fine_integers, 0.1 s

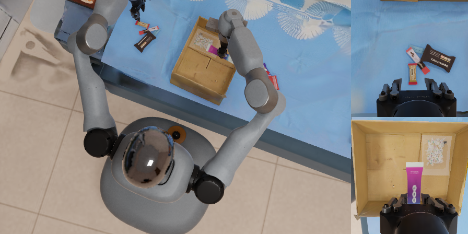R 572 -75 148, -4 -4 -100, 100 -4 -4, 32. L 627 351 97, -2 -8 -100, -100 -3 2, 53. Camera -54 -100 1737, 17 7 -98, 38 -93 0
57166,-7458,14838,22579,21762,-922,3191,62667,35069,9714,22031,-21382,709,5334

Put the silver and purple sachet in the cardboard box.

57005,-6227,15153,22715,21736,-904,2478,62655,36757,9388,22137,-21278,521,4127
